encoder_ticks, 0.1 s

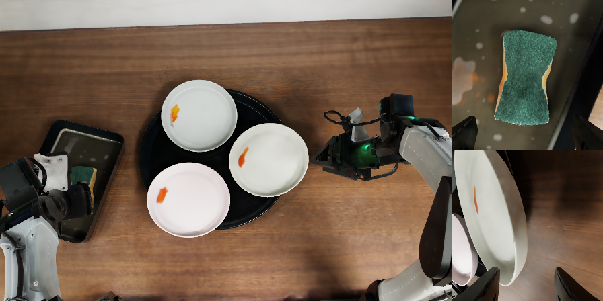R joints -8 101 59 -46 -41 5, 315 -180 75, 11 64 -76, -16 -74 -65, 41. L joints 30 72 38 -29 11 22, 259 362 81, 45 5 -89, 12 -99 0, 68. Camera 22 37 905, 37 -1 -93, -3 -100 0
1953,3202,2721,1519,1584,2107,41,2385,2872,2477,1714,2168,2295,68

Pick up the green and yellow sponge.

1947,3212,2743,1512,1560,2092,41,2385,2872,2477,1713,2168,2295,67
